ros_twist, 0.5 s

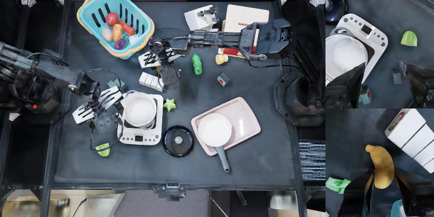R 124 48 19, 0 2 -100, -33 94 1, 28. L -109 200 129, -26 -25 -93, -55 83 -7, 61. Camera -314 27 1000, 27 1 -96, 1 -100 -1

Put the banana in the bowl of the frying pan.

right_twist: {linear: {x: -0.036, y: -0.033, z: 0.084}, angular: {x: 0.00, y: 0.00, z: 0.00}}
right_gripper: {position: 0.000}
left_twist: {linear: {x: -0.053, y: 0.097, z: -0.065}, angular: {x: -0.18, y: 0.54, z: -0.24}}
left_gripper: {position: 0.062}
